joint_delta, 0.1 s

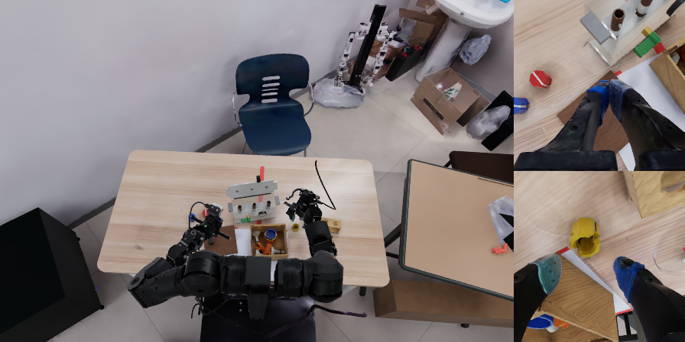R joints 37 13 -23 47 33 -41 -81, 311 -148 60, -11 7 -99, -53 -85 0, 44. L joints 14 -57 19 114 -46 4 30, 268 168 165, 63 -32 -71, -45 -89 0, 0. Camera -176 15 1324, 50 2 -86, 4 -100 1

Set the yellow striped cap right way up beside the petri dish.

R507494505482505508508501
